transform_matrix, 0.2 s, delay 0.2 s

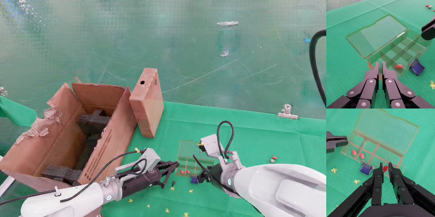R 525 27 59, 44 28 -85, 51 -86 -2, 11. L 532 140 40, 64 -57 -52, -67 -75 0, 4. Camera 227 28 725, 62 24 -75, 22 -97 -12
right matrix: 0.742 0.506 0.440 0.525 0.425 -0.863 0.275 0.027 0.519 -0.017 -0.855 0.059; gripper: 0.011
left matrix: 0.384 -0.667 0.638 0.532 -0.344 -0.745 -0.571 0.140 0.857 0.000 -0.516 0.040; gripper: 0.004

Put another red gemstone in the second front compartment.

right matrix: 0.632 0.643 0.433 0.528 0.528 -0.766 0.367 0.064 0.567 -0.003 -0.823 0.053; gripper: 0.000
left matrix: 0.393 -0.668 0.632 0.529 -0.353 -0.744 -0.567 0.142 0.849 -0.001 -0.528 0.035; gripper: 0.003
